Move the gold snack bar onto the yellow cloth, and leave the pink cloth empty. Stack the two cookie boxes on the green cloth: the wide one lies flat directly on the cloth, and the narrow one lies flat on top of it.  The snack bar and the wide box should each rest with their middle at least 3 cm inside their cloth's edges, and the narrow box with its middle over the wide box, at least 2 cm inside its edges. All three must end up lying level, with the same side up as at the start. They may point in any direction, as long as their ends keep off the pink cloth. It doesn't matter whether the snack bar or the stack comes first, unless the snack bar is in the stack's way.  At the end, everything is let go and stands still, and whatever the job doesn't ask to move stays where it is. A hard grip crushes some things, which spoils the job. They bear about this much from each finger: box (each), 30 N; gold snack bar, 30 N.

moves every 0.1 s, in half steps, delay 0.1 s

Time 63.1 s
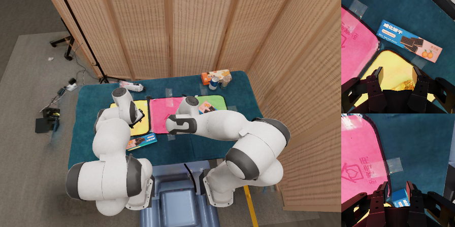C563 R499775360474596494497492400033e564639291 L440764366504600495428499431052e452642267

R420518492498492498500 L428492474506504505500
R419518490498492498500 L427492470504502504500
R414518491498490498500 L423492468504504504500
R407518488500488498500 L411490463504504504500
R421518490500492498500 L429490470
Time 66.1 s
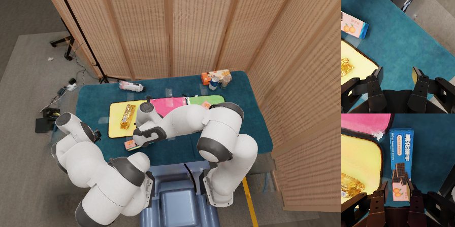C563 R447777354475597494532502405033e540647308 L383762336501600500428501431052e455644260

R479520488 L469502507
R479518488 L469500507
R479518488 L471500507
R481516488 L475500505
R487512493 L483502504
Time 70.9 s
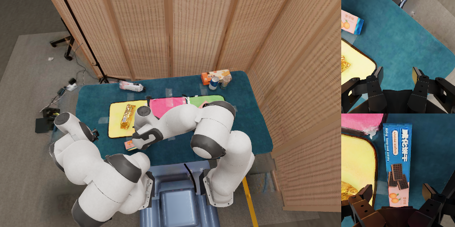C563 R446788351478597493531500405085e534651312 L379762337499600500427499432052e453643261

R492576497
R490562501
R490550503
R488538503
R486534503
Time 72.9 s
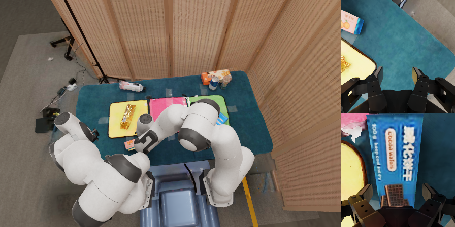C563 R444804351478597493532500405085e525660321 L379762337499600500427499432052e453643261

R502496500
R502496498
R502498498
R502498498
R502498498
R504498498
R502498498
R504498498
R502498498
R502498498
R504498498
R502498498
R504498498
R502498498
R504498498
R504492498498500500462
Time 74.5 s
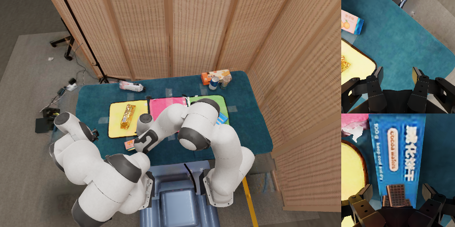C563 R444804351478597493532500405085e525660321 L379762337499600500427499432052e453643261

R504488498498500502462
R504488498498500502466
R504490498498500500475
R504492496498498500484
R505496494498498498493
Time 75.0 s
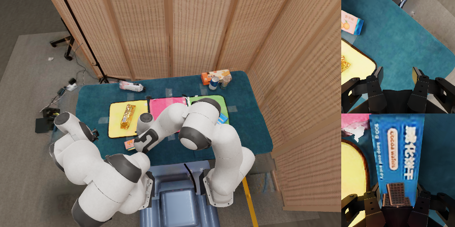C563 R444803352477597493531500405047e526660321 L379762337499600500427499432052e453643261

R504498496
R504498496
R504482496
R502468498
R504444502
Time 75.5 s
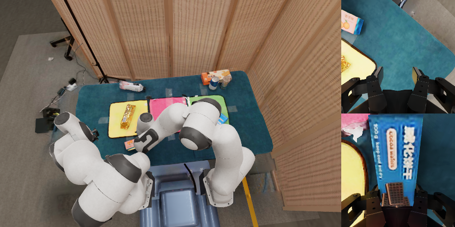C563 R445802351478597491532499405047e528658320 L379762337499600500427499432052e453643261

R505426507
R509408509
R513396509
R514420505
R512450501
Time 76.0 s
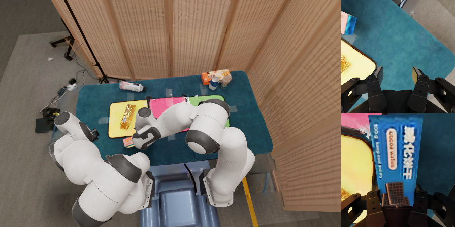C563 R445788353478597491533499406047e533653316 L379762337499600500427499432052e453643261

R508478497
R505498494
R502504496
hold
hold
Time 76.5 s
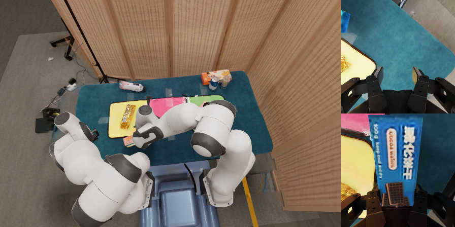C563 R447785352478597491533499406047e536650313 L379762337499600500427499432052e453643261

R496498502
R496498502
R496498502
R496498504
R496498504
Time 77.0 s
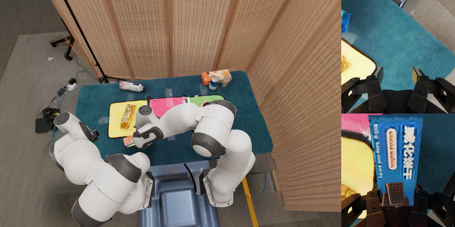C563 R447785352478597491532499405047e536650313 L379762337499600500427499432052e453643261

R496498504
R496498504
R498498504
R498500502
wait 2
R525492511
R552486522
R556486522
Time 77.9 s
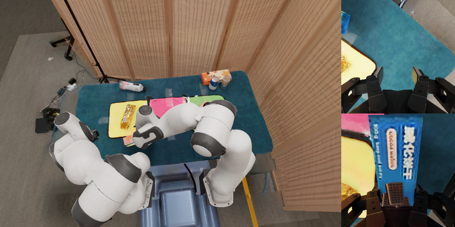C563 R447785354477597492531499405047e537650312 L379762337499600500427499432052e453643261

R578484522500506500500
R589482517500510500500
R599480516498514500500
R607480519500518498500
R608482521500520498500
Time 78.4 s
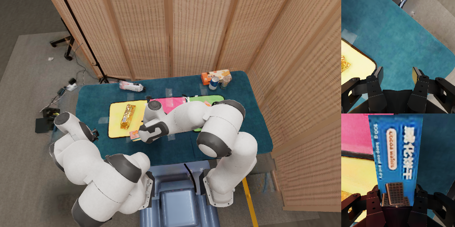C563 R460782360476597494522499402047e543647310 L379762337499600500427499432052e453643261

R610484522500522498500
R610488524500524500500
R610490524502524500500
R610492526502524500500
R608494525502524500500
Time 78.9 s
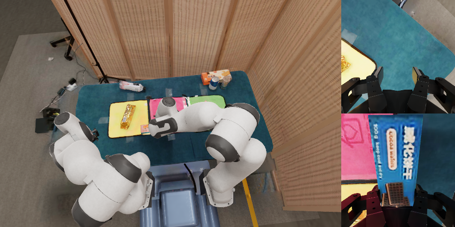C563 R478780367476597497505499400047e551643305 L379762337499600500427499432052e453643261

R606496525502524500500
R606498525502524500500
R604498525502524500500
R604498527502524500500
R602498527502522500500
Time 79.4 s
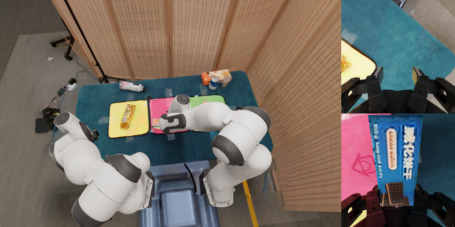C563 R496780373476597502487499401047e556641302 L379762337499600500427499432052e453643261

R602498527502522500500
R602498525502524500500
R600498524502524500500
R600498524502524500500
R598498524500524500500
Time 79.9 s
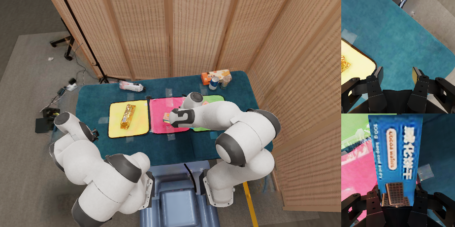C563 R514780380477597507470499405047e560641300 L379762337499600500427499432052e453643261

R598498524500524500500
R598498526500524500500
R598500526500524500500
R596500526500524500500
R596500524500524500500
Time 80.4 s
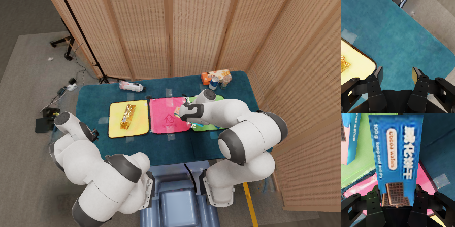C563 R532780387478597511453499412047e563640300 L379762337499600500427499432052e453643261

R596500524500524500500
R596500526500524498500
R596502528500524498500
R595502530500524498500
R593502532500524498500
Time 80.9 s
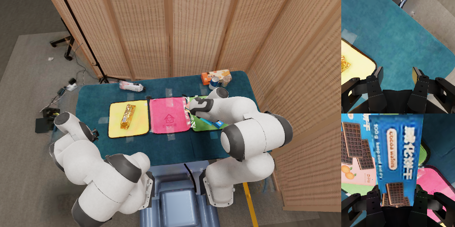C563 R550780392480597515438499421047e566640301 L379762337499600500427499432052e453643261

R593506536500524498500
R592512540498524498500
R577516536498520498500
R567528533496512498500
R557536530496504498500
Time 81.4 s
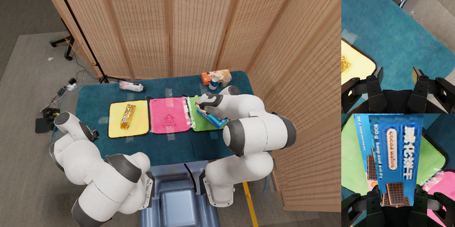C563 R565779397482597519427500431047e568641304 L379762337499600500427499432052e453643261

R549538527
R536544522
R522546518
R513546513
R507542511
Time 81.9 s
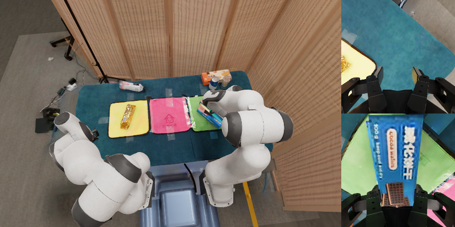C563 R571784400483597518426499433047e568642310 L379762337499600500427499432052e453643261

R503534510
R501532510
R499530512
R499530510
R499528510
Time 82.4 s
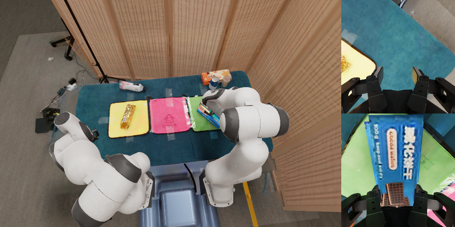C563 R571788400483597517426499433047e568644314 L379762337499600500427499432052e453643261

R501524508
R501518508
R501514508
R501512508
R501512508
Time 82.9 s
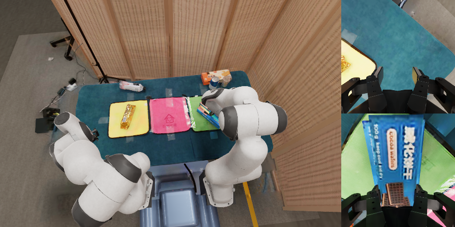C563 R571790400483597517426499432047e567645317 L379762337499600500427499432052e453643262

R501510508
R501508506
R500506504
hold
hold
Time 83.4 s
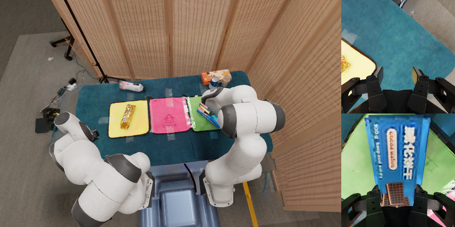C563 R572791401483597517427499431047e567645318 L379762337499600500427499432052e453643262

hold
hold
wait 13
R500498498500502500538
R500498498500502500538
R500498498500502500534
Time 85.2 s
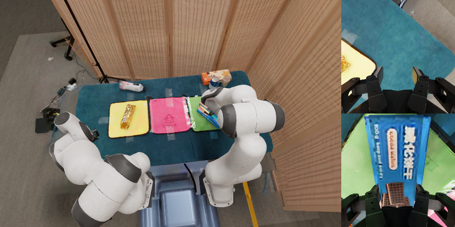C563 R571791401483597517428500431059e567645319 L379762337499600500427499432052e453643262

R500498496500502500526
R500498496500502500517
R500498496500500500509
R500500496
R500500496
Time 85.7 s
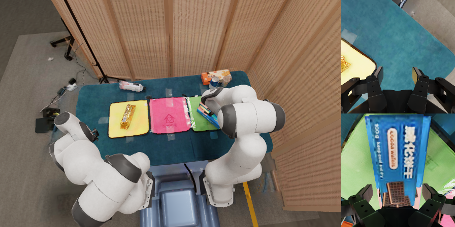C563 R571791401483597517427500431085e567645318 L379762337499600500427499432052e453643262

hold
hold
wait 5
R500474500
R500446500
R500406498
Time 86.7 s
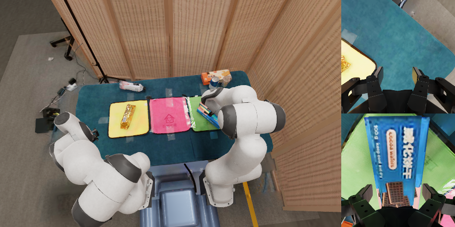C563 R572789402484597518427501431085e568644314 L379762337499600500427499432052e453643262

R499374494
R497352488
R500342484
R504384480
R510432481
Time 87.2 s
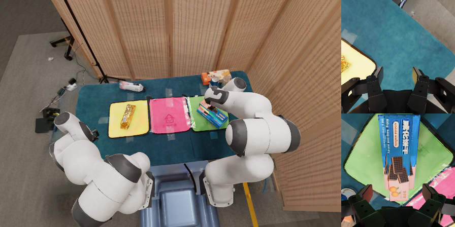C563 R570765403482597519428500431085e571640298 L379762337499600500427499432052e453643262

R512476481
R514504483494502497500
R513512487492502497500
R515510492494500495500
R513506495
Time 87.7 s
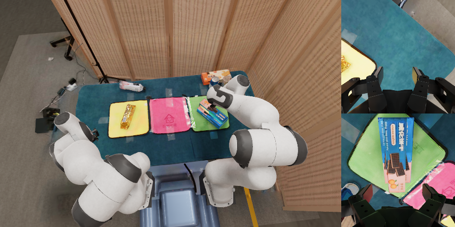C563 R570762401482597519427500431085e572639291 L379762337499600500427499432052e453643262

R508504499
hold
hold
R498500504
R498500504
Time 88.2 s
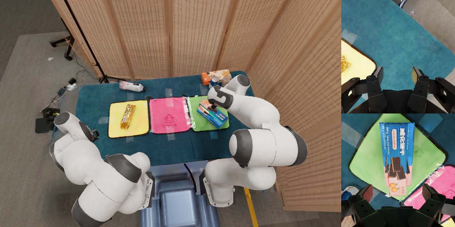C563 R572762400483597518427500431085e571639291 L379762337499600500427499432052e453643262

R500500504
R502500504
R502500504
R502500504
R499498506
R499498506
R500498504
hold
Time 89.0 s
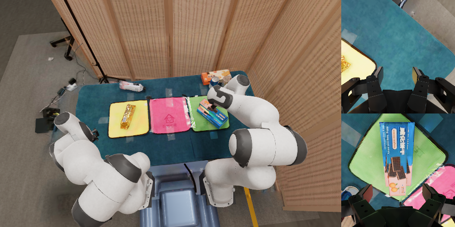C563 R571762401484597518427500431085e571639291 L379762337499600500427499432052e453643262

hold
hold
hold
hold
hold
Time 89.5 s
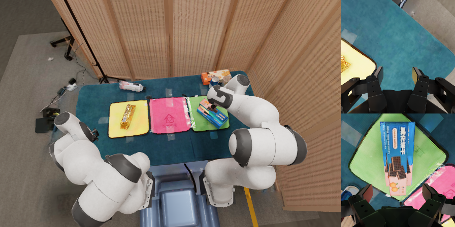C563 R571762401484597518427500431085e571639291 L379762337499600500427499432052e453643262

hold
hold
hold
hold
hold
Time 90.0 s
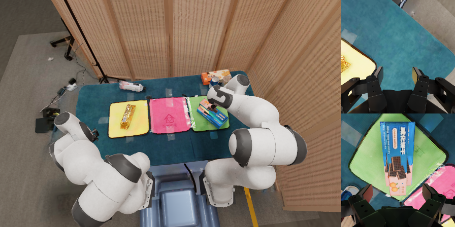C563 R571762401484597518427500431085e571639291 L379762337499600500427499432052e453643262

hold
hold
hold
hold
hold
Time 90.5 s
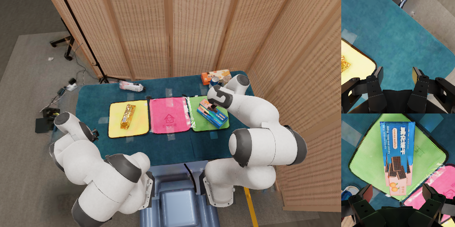C563 R571762401484597518427500431085e571639291 L379762337499600500427499432052e453643262

done
